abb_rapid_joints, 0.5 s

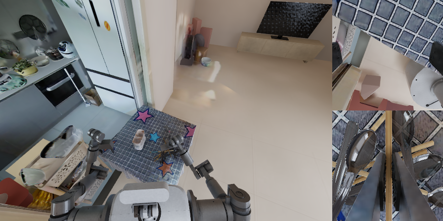R joints 142 -95 -118 -75 15 103 16, 542 -101 51, 33 9 -94, 28 -96 1, 5. L joints -125 -84 107 -111 -24 141 -29, 478 435 160, 0 0 -100, -1 -100 0, 94. Camera -47 -66 1257, 67 -3 -74, -5 -100 -1
T_ROB_R: MoveAbsJ [141.6,-95.4,-118.3,-74.8,15.3,103.2,15.7], vmax, fine, tool0;
T_ROB_R: g_MoveTo 5.1;
T_ROB_L: MoveAbsJ [-124.9,-83.5,106.8,-110.7,-23.9,140.7,-28.8], vmax, fine, tool0;
T_ROB_L: g_MoveTo 94.0;

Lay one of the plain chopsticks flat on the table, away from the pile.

T_ROB_R: MoveAbsJ [144.0,-95.2,-118.2,-76.7,17.1,106.7,16.7], vmax, fine, tool0;
T_ROB_R: g_MoveTo 0.0;
